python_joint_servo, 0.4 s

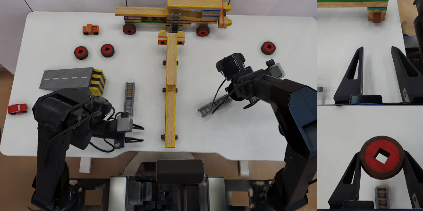R joints 24 115 -63 23 -42 87, 360 -290 126, 44 -55 -71, -88 -44 -20, 51. L joints -24 128 -13 -62 -53 48, 204 92 40, -1 -86 -50, -100 1 0, 38. Camera -1 33 954, 32 0 -95, 0 -100 0
right.servo_j([0.424, 2.008, -1.101, 0.409, -0.737, 1.514])
right.gripper.move(0.051)
left.servo_j([-0.427, 2.233, -0.223, -1.076, -0.919, 0.829])
left.gripper.move(0.038)

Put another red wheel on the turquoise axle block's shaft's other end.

right.gripper.move(0.010)
left.servo_j([-0.514, 2.280, -0.258, -1.151, -0.871, 0.716])
left.gripper.move(0.037)
